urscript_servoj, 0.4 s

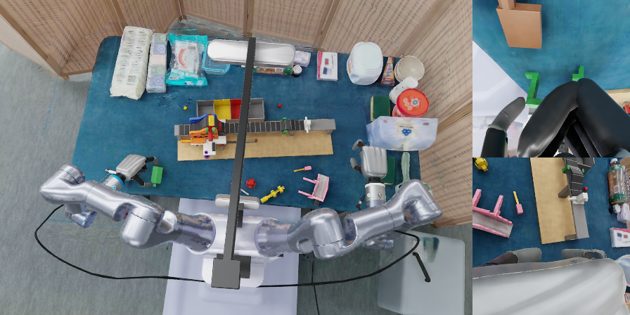R joints 25 -66 -27 -103 -70 105 -5, 316 -386 183, 39 47 -79, 90 -2 43, 27, tips -11 99 118, -23 129 134, -28 81 85, -45 82 78, -63 85 73. L joints -20 -72 31 -79 89 84 -22, 211 336 48, -12 -66 -74, 99 -15 -3, 67, tips -1 80 135, 13 141 149, 16 84 79, 34 89 74, 51 87 66. Camera -70 -10 1304, 29 3 -96, 9 -100 0
servoj([0.4398, -1.1501, -0.4713, -1.7939, -1.2269, 1.8324, -0.0836]) # right
rq_move(189) # right
set_thumb([-0.011, 0.099, 0.118]) # right
set_index([-0.023, 0.129, 0.134]) # right
set_middle([-0.028, 0.081, 0.085]) # right
set_ring([-0.045, 0.082, 0.078]) # right
set_little([-0.063, 0.085, 0.073]) # right
servoj([-0.3481, -1.2619, 0.5467, -1.3787, 1.5492, 1.4630, -0.3913]) # left
rq_move(89) # left
set_thumb([-0.001, 0.080, 0.135]) # left
set_index([0.013, 0.141, 0.149]) # left
set_middle([0.016, 0.084, 0.079]) # left
set_ring([0.034, 0.089, 0.074]) # left
set_little([0.051, 0.087, 0.066]) # left

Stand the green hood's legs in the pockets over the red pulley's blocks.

rq_move(174) # right
set_index([-0.023, 0.128, 0.134]) # right
servoj([-0.3455, -1.2619, 0.5467, -1.3781, 1.5511, 1.4632, -0.3920]) # left
rq_move(195) # left
set_thumb([-0.002, 0.082, 0.134]) # left
set_index([0.013, 0.139, 0.149]) # left
